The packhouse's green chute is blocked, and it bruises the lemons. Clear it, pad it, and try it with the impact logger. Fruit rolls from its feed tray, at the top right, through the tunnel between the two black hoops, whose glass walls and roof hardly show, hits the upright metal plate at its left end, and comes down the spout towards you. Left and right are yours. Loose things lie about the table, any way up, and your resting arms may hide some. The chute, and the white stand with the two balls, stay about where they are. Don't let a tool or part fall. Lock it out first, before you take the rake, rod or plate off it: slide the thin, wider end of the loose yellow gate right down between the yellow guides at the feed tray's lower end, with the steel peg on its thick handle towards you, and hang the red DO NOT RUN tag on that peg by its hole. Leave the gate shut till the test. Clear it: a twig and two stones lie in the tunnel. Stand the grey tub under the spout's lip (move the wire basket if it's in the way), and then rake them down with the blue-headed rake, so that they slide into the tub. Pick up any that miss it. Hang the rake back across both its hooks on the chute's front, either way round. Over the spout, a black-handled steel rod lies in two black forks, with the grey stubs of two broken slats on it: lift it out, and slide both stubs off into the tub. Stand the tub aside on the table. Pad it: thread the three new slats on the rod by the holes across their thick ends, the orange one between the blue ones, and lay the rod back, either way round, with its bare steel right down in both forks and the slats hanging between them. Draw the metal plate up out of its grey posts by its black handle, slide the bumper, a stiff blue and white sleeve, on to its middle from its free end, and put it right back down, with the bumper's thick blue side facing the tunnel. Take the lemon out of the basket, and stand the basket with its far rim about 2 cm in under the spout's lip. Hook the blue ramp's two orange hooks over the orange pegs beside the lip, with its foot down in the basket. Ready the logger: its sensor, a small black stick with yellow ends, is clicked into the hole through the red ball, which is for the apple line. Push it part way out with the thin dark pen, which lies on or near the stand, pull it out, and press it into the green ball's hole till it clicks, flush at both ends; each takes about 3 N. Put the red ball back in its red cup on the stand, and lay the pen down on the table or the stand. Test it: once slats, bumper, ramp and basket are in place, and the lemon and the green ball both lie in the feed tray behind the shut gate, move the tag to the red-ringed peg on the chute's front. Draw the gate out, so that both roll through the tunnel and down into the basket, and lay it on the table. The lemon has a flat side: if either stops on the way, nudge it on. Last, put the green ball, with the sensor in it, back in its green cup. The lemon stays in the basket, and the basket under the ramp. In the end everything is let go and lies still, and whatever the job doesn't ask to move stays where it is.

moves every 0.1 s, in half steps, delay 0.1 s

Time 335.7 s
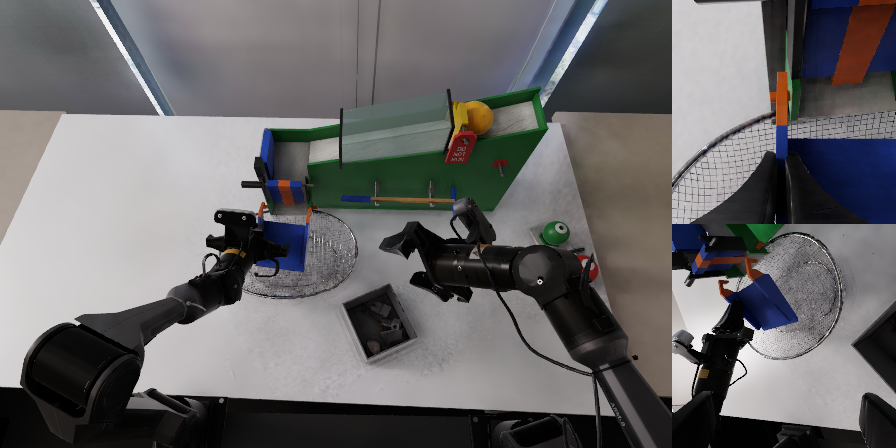C563 R520651313436570533557571460082 L454692346511559580599502485006

L495506490
L493506490
L493506488
L495504490
L498502494
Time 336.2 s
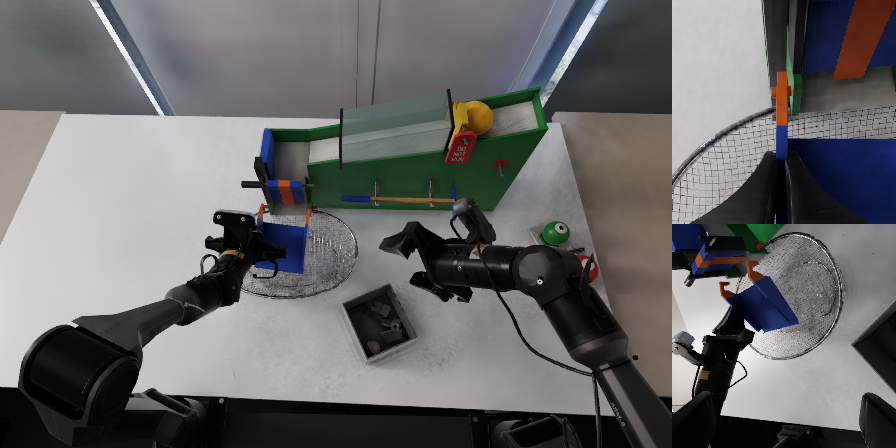C563 R520651313436570533557571460082 L453693344511560579599502485006

hold
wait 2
L501500510
L501500520
L504500528502500500495
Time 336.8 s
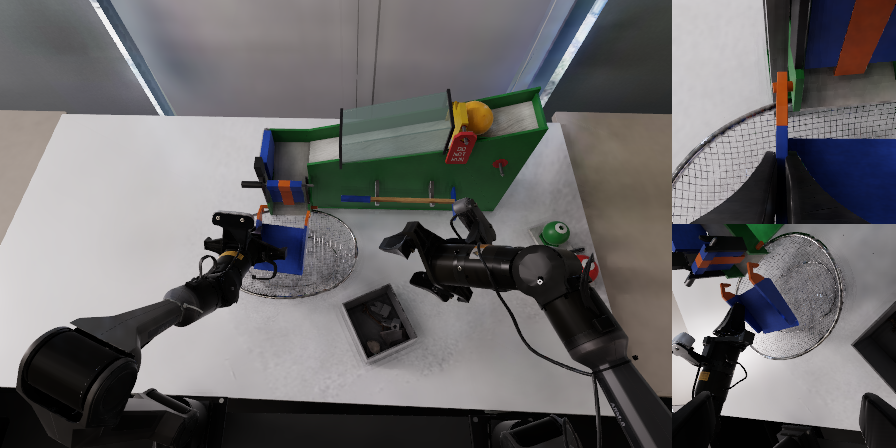C563 R520651313436570533557571460082 L453693345511560579599502486006

L508498532
L510496525
L513496519
L517496515
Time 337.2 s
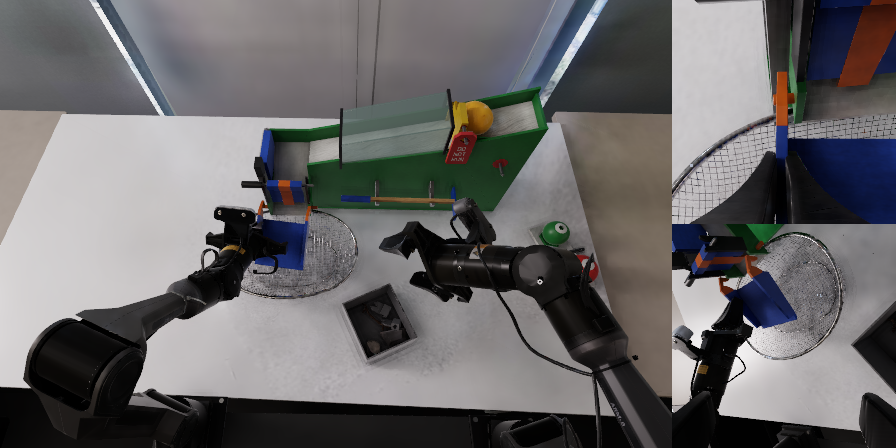C563 R520651313436570533557571460082 L454693348511560579599502485006

L515498511
L515498509502492502495
L514500507502486500495
L512498507502482502495
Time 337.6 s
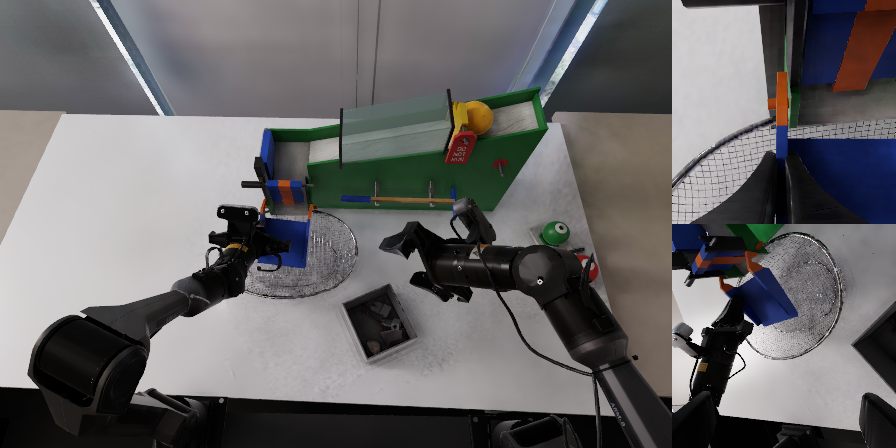C563 R520651313436570533557571460082 L455693348508560579599502488006

L509498510502480500495
L507496510502486502495
L504496508504492502495
L504496508
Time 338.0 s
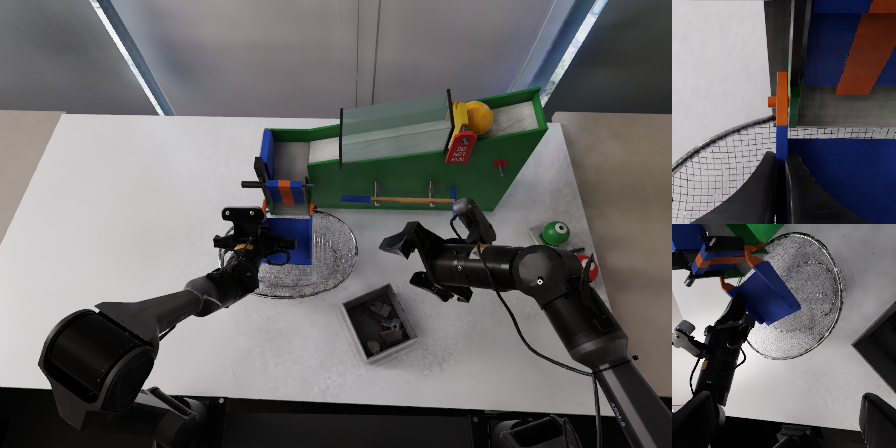C563 R520651313436570533557571460082 L456693348501560580600502497006

L504496508
L504498508
L506498508
L504498506
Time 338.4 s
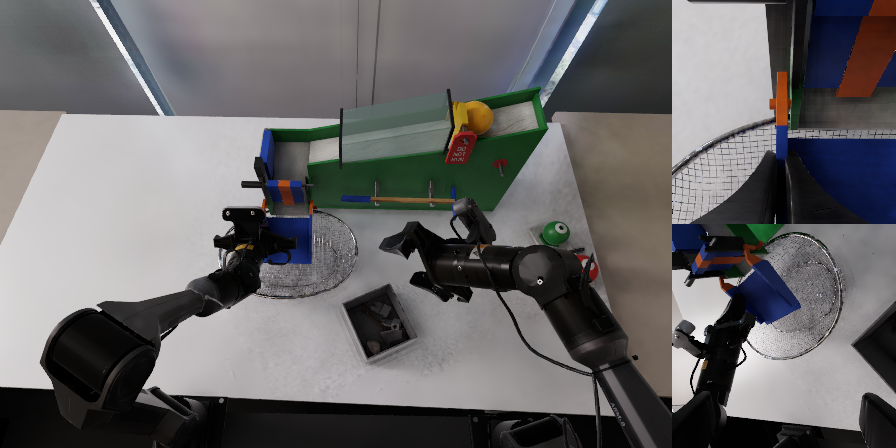C563 R520651313436570533557571460082 L456693349501560580600503497006

L504496506
L502498504
hold
hold
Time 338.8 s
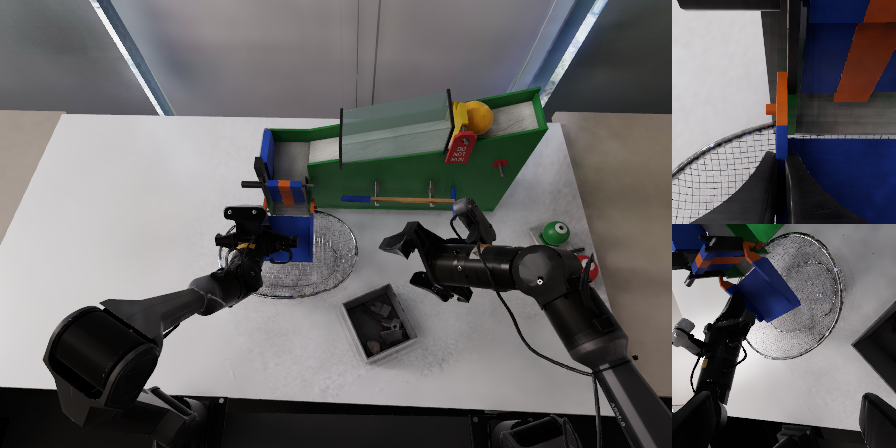C563 R520651313436570533557571460082 L456693349501559581600503497006

hold
L497504510
L495506520
L497514516502500498495
L498522508504502500495
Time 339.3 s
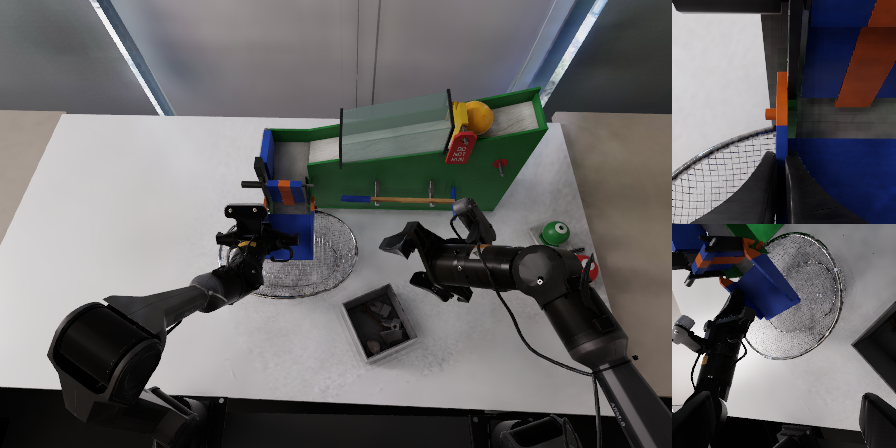C563 R520651313436570533557571460082 L456694352501558581600502498006

L500520502
L496520498504500502495
L496522494
L496522494504500502495
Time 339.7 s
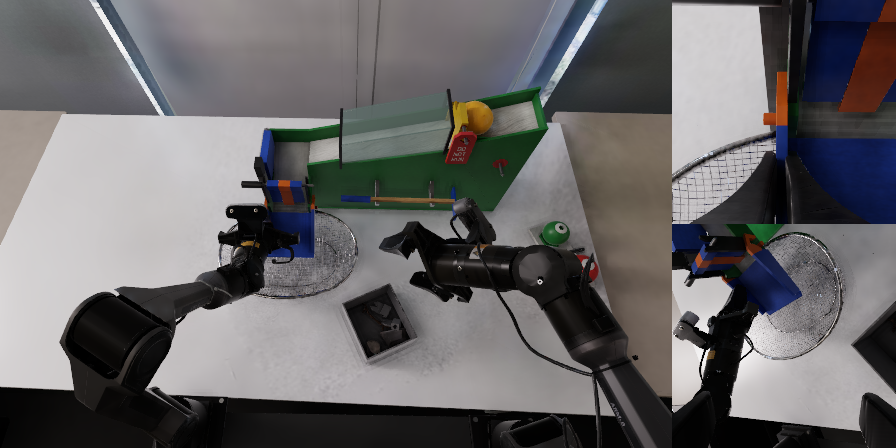C563 R520651313436570533557571460082 L457696352501556583600501498006

L496520494510502501496
L496522496512502501496
L496522496514500501496
L498522496514500501496
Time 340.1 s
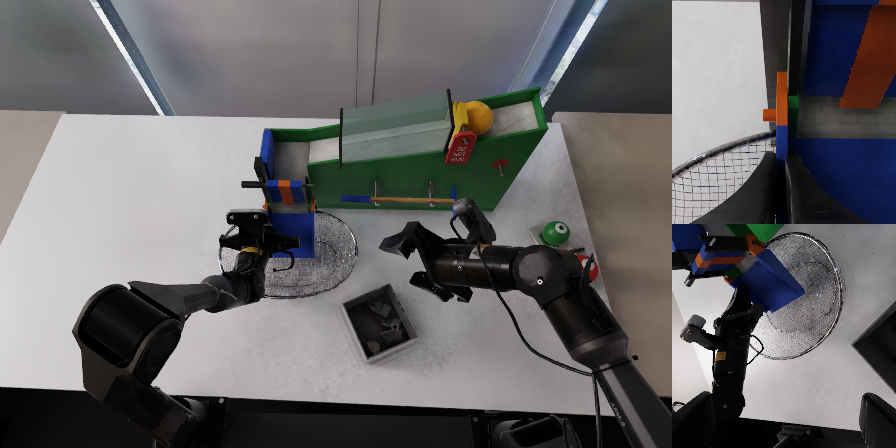C563 R520651313436570533557571460082 L457697353501549587600501498006

L496520496510500501496
L496518496
L496516496
L496514496
